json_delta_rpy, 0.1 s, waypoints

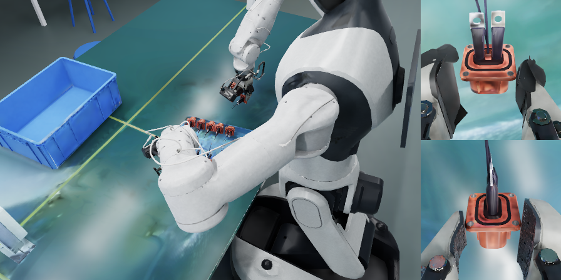R 329 -235 86, -3 -9 -100, 94 -35 0, 39. L 352 289 90, 22 -7 -97, -37 -93 -2, 38. Camera -48 752 980, 32 -58 -75, -88 -48 0

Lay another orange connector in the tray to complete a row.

{"right": {"position": {"x": -11.3, "y": 23.5, "z": 0.1}, "rotation": {"roll": 3.3, "pitch": -2.7, "yaw": 6.4}, "grip": 0.21}, "left": {"position": {"x": -0.4, "y": 0.6, "z": 0.5}, "rotation": {"roll": 0.3, "pitch": -0.7, "yaw": 0.0}, "grip": 0.21}}
